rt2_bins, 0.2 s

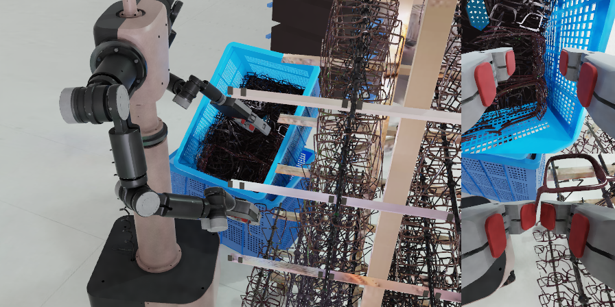R 383 -82 552, 24 60 -77, 95 -31 5, 10. L 395 387 656, 58 38 -72, 72 -65 24, 74. Camera 448 -1503 1821, -8 82 -56, 100 10 0

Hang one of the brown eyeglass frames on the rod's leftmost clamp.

0 128 130 125 128 128 128 233 133 131 124 128 128 128 78
